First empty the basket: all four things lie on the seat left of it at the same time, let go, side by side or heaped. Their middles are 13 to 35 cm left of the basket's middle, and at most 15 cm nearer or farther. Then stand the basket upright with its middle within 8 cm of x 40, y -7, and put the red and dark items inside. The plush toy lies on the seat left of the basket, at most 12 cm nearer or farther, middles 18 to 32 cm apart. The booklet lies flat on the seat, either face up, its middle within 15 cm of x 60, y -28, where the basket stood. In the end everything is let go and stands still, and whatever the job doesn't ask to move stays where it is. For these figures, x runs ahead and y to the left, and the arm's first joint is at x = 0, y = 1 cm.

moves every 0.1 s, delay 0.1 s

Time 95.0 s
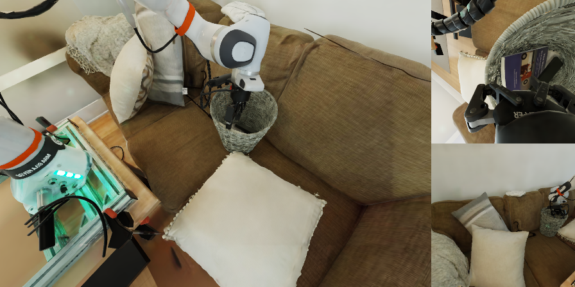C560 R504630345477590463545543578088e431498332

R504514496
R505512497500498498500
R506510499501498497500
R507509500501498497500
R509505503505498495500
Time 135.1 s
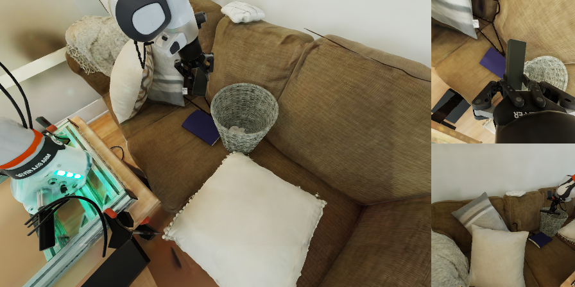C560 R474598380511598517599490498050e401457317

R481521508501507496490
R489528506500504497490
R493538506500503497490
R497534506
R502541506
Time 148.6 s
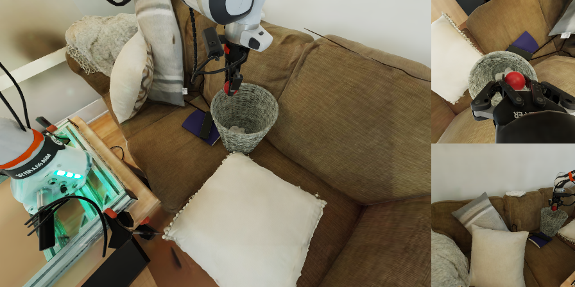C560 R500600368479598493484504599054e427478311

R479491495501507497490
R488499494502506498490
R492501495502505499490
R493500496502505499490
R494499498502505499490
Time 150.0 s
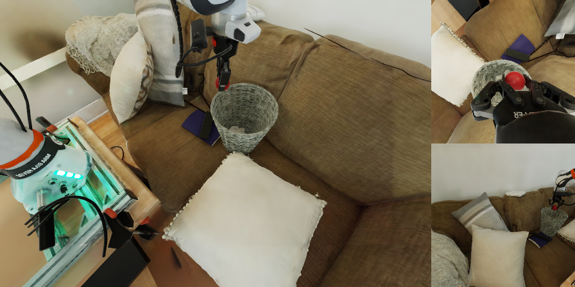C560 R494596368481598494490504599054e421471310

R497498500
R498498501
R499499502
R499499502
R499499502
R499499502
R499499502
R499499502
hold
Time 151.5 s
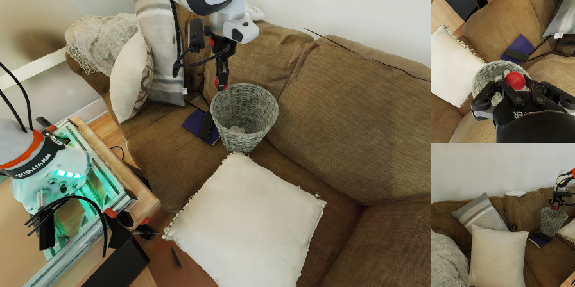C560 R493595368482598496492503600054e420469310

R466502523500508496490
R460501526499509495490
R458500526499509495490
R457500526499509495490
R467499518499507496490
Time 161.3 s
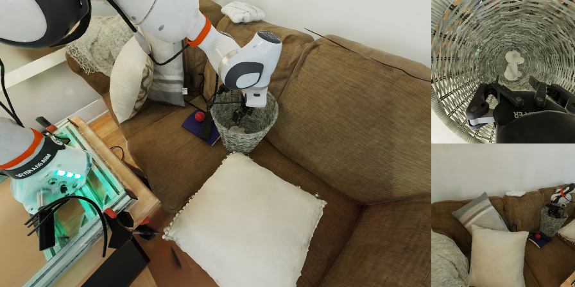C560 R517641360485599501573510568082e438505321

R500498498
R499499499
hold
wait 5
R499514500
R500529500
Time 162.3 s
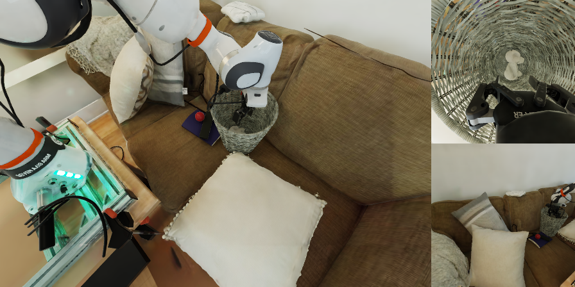C560 R517641360485599501572511568082e438506321

R500534501
R502543502501499499500
R504547503
R507545504502499497500
R508547504502500497500
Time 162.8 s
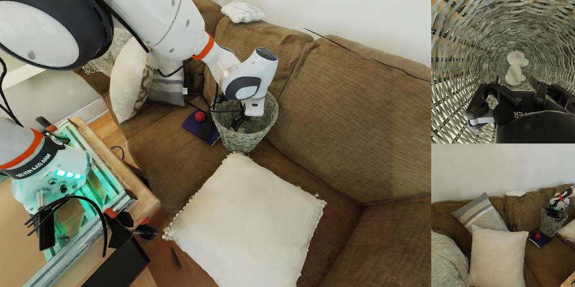C560 R515653359483598500572512569082e440515321

R509548504502500497500
R510543504502500496500
R510542504502500496500
R510542504501500497500
R510538504501500497500
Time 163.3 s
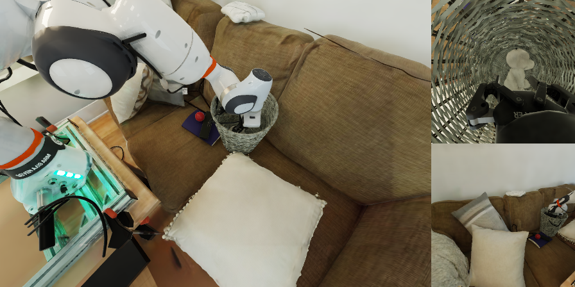C560 R514669359483599501571511569082e440529322

R510535504501500497500
R509527503
R508521503
R508513502501500498460
R507506502500500498460
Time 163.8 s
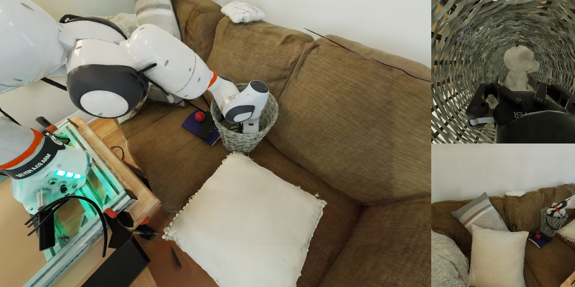C560 R515680360485599502571510570080e439540322

R505503501500501499460
R504501501500501499460
R503500500500501500460
R502501500500501500460
R502501500500501500460
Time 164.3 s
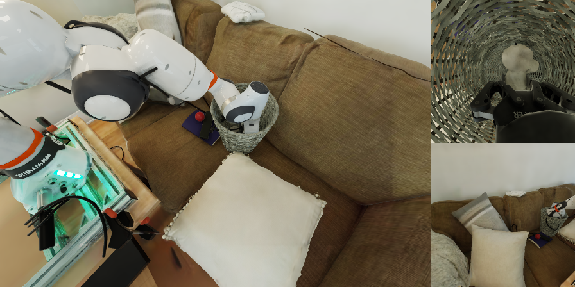C560 R516680360485599502571509570057e439543323

R502501500500501499460
R502501500
R502501500
R502501500
R502501500
R502485500
R502468500
R501451500
R498436499
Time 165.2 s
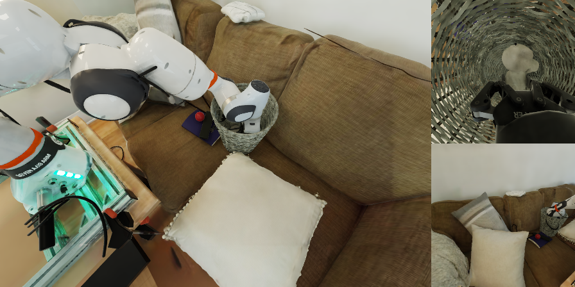C560 R518678361486599502571508570057e439540323

R494424497
R490416494
R486413492e494407497
R482413490499502503490e489409495
R479413489499502503490
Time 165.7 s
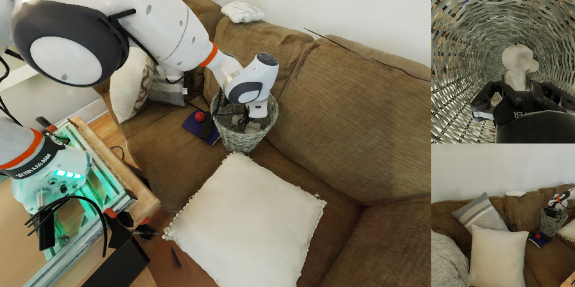C560 R522654363489599503571506570057e440519323

R477414490499500503490
R475414491499500503490
R473415492499500503490
R469417495499500503490
R465419498499500503490
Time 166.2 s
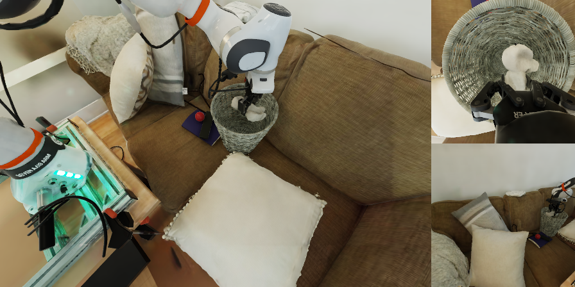C560 R521624363488599503572506569057e435496321

R459421503
R454423507
R460445504
R467467499
R475486495
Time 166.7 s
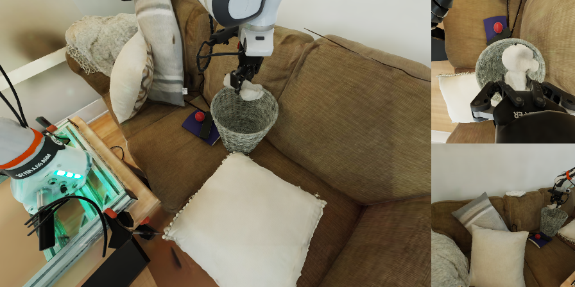C560 R514599366487599503570507571057e425479320

R481496493499502502490
R485498494
R488497495
R489495496
R490495496
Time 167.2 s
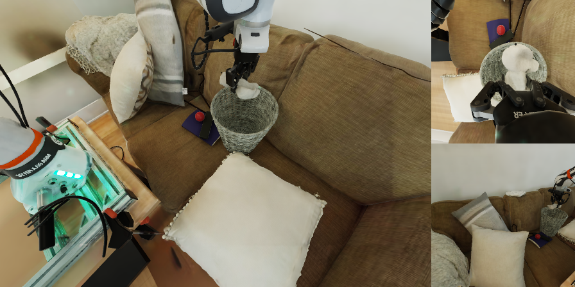C560 R511598365486599503570508571057e423476319

R490495496
R490495496
R490495496
R490494496
R492494497
R494494498
R495496498
R496497499
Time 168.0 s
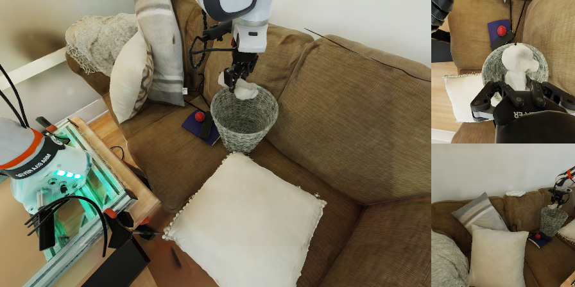C560 R509597365486599502571509570057e422475319

R496498499
R497498499
R497497499
R498497499
R498497499
R497497499
R497497500
R497497500
R497497500
R483498505500504500490
R469498510500507499490
R460499514501508499490
R453498516501509499490
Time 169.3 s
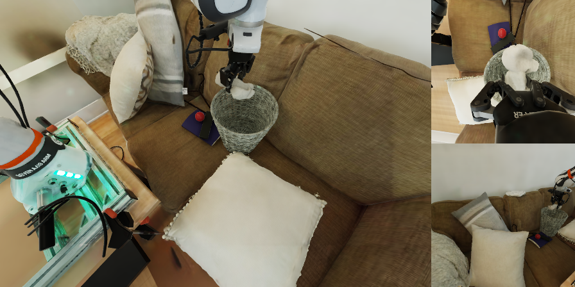C560 R505598366485599503574509567057e421473319

R451498516500509498490
R450498516500510498490
R460497512500508498490
R460497511500508498490
R460497511500509498490
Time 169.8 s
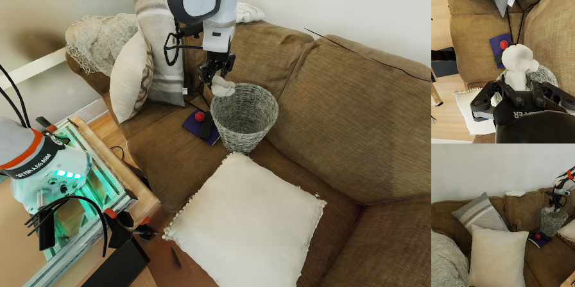C560 R488598373485599505580509559057e413466320

R456498513501510498490
R464498512501507498490
R463497512501507498490
R461497513500508498490
R457497515500510498490
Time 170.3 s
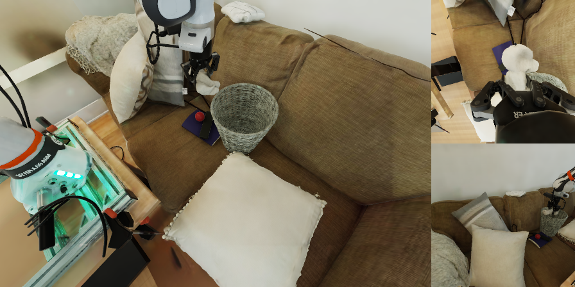C560 R474599378486599507586509550057e406461320

R465497512501508498490
R464499513501508498490
R463502513501509497490
R459505515501511497490
R466503513501509498490
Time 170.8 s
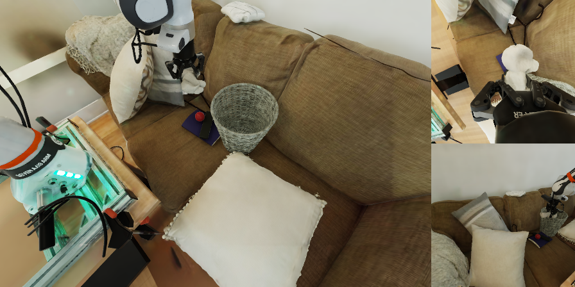C560 R460600383488599508591508541057e400458321

R467509512501509498490
R470515511501509498490
R468522512501510498490
R474519511501508498490
R480527511501506499490
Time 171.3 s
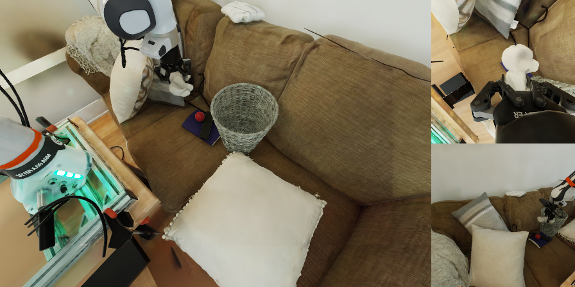C560 R447606387490599510595507530057e397457324

R485535511501504499490
R487543511501504499490
R490538511
R494542510
R499545509501502499490
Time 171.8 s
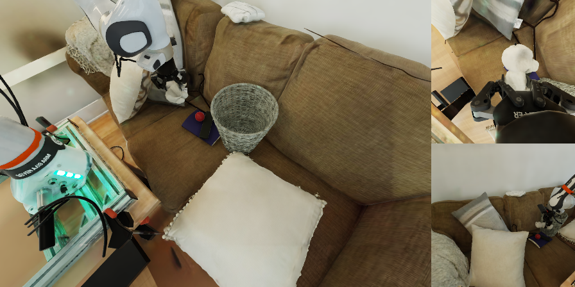C560 R440617388491599511597506525057e401462329

R503549508
R505542508e519531527
R507545509500502499490e520535528
R508547510
R508552510501500498490
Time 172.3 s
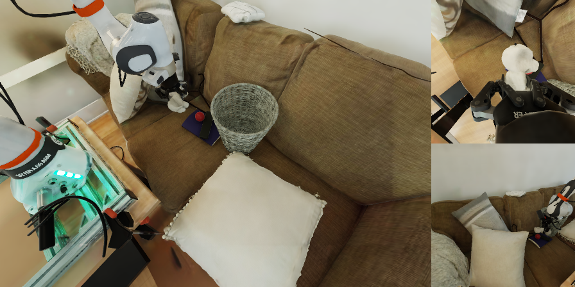C560 R438631388491599511597507521057e407470336

R508545509
R508548508501500499490
R509549508501500499490
R509553508501500498490
R509545507
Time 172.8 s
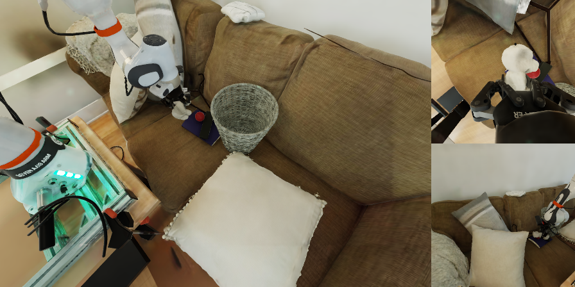C560 R438646389491599511598507519057e414482342

R508548507500500498490
R508551507
R508541507
R508538507
R508536507
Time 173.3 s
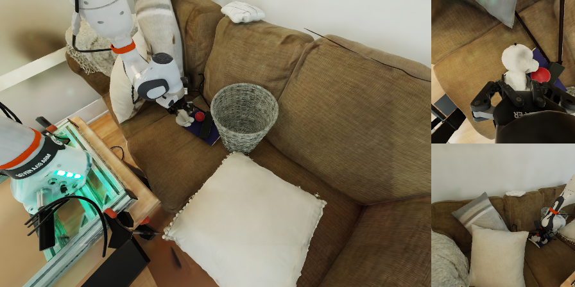C560 R438660389491599511598507517057e419494346

R508531506501498498490
R507528506501497498490
R507522505501497498526
R507517505501497498526
R507492504501497498526
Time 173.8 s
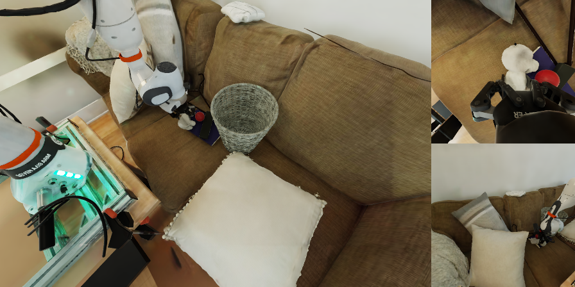C560 R438667390491599512599507516060e421501348

R506468504501497498518
R505446503500496498510
R502428500500497499500
R497440497499497500500
R494459495498497501500e480461493
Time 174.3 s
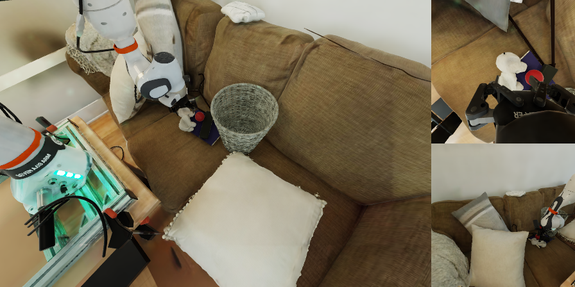C560 R442656392494599513599504516083e419494346

R491479494498498501500
R491493494498497501500
R493500495499497501500
R497501496499497501500
R499500498499497500500
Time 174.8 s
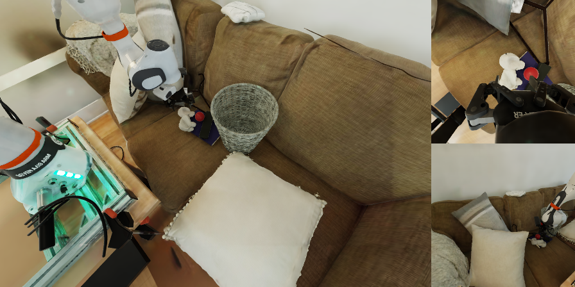C560 R440649391493599513599505516083e415485344

R500499499499496500500
R500499499499496500500
R498514497499497500500
R497529495499498500500
R496537494
R499548495500499499500
R502554498
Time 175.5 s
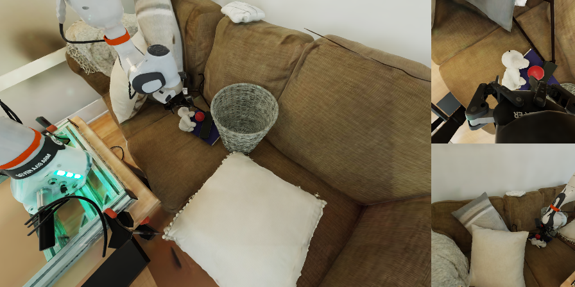C560 R438653389492599511599506515083e416488345

R504544501
R506540503
R508536504
R508532505
R508529504
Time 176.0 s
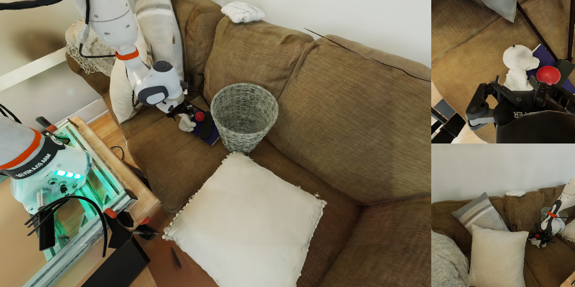C560 R436666388492599511599506514083e420499348

R508522504501498499460
R507516503501497499460
R507511503501497498460
R507509503501497498460
R506508502501497499460
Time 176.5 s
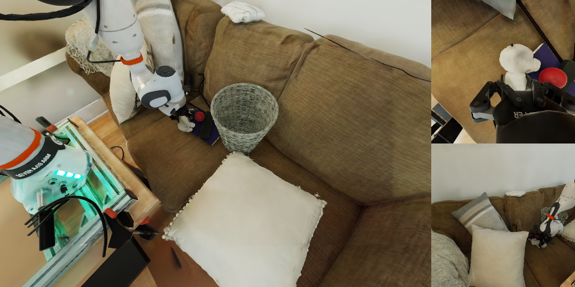C560 R437670388492599511599506513059e421504349

R506508502501497499460
R506508502501497499460
R506508502501497499460
R506508502501497499490
R505508502
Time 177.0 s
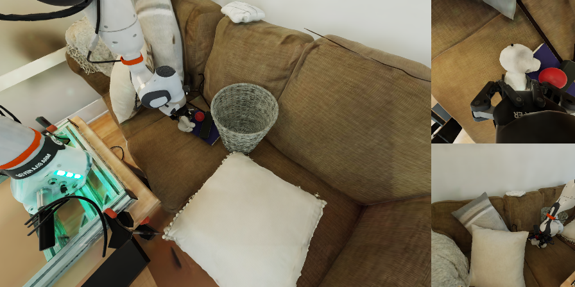C560 R437670388492599511599506514056e421504349

R505507502
R505506501
R504487501
R504469501
R494451501500495499490
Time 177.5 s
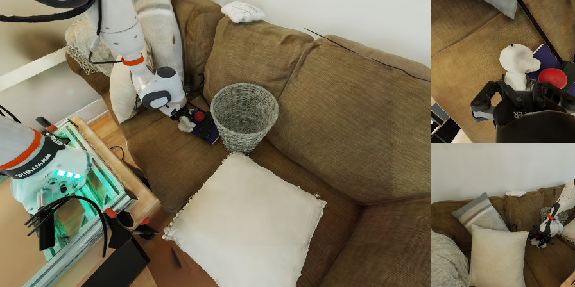C560 R438671388492599512599506515056e421504349

R482436499498490500490
R460427495496483502490
R460440493495485502490
R450439490494482502490e452436497
R461456488494487502490
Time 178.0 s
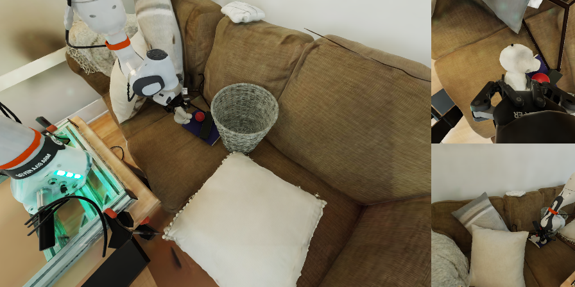C560 R433655392492599511596505528056e415490348

R473469486495491501490
R485479486496496501490
R492486486497498501490
R494489487497499501490
R494490489
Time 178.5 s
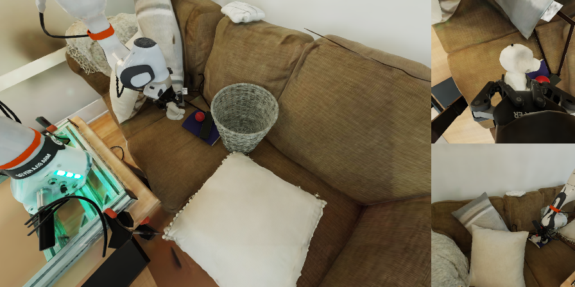C560 R427648391491599508593506536056e408482348

R493490491
R492490492
R492489492
R492489492
R494490493
R495491494
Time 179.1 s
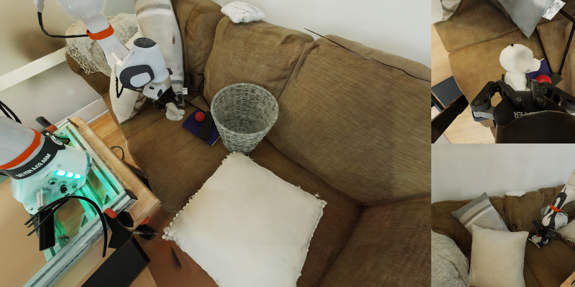C560 R426647390490599507593507536056e408482348

R495492495
R495492495
R496492495
R496492495
R496492495
R496492495
R495493495
R496493496
R497495497
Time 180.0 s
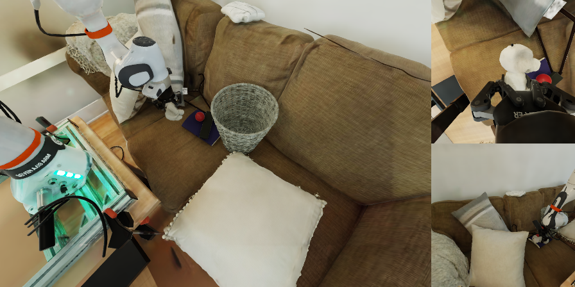C560 R426646389490599506593507537056e407481348

R498497498
R499498498
R499498498
R499498498
R485505498499497500490
R472512499499495500490
R462517499498493500490
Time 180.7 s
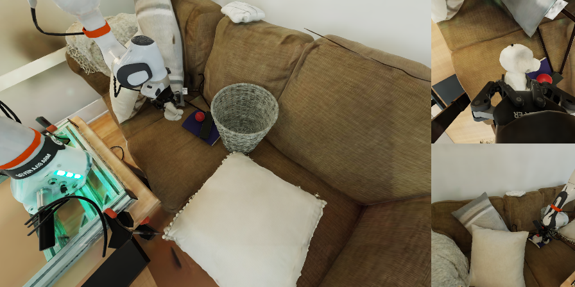C560 R424646388489599505592508538056e406480348

R457522500499492500490
R457526501499492499490
R457529502499492499490
R467524503500495499490
R469527503500495499490
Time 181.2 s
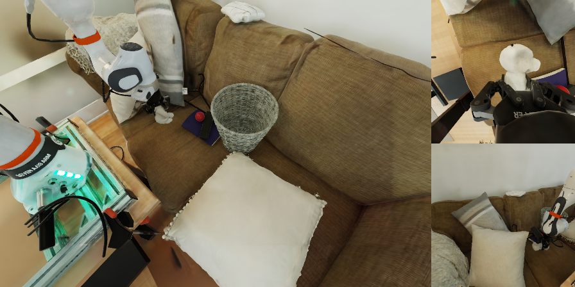C560 R408652387488599500587511548056e401483355

R469529503500495499490
R465533503500494499490
R472529505500496499490
R480538506
R488545508
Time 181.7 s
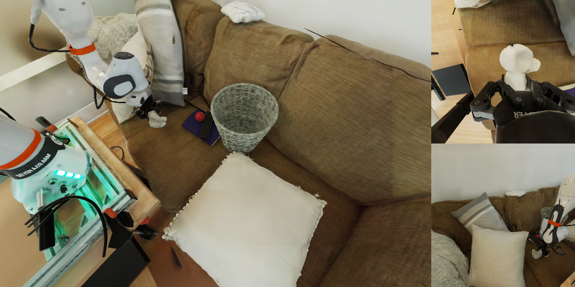C560 R396659386487599496582512557056e397490362

R494547508502502499490
R498548507502503499490
R499546507502503499490
R500539508502502499490
R500534508502502499490
